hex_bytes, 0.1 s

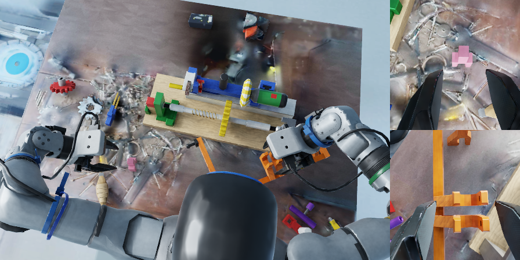R 168 762 185, -54 81 -22, -35 2 94, 57. L -182 785 193, 72 70 -2, -1 -1 -100, 41. Camera 859, 0 95 31, 100 0 0

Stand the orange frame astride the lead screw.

8008008008008008004B9800800800800800800801
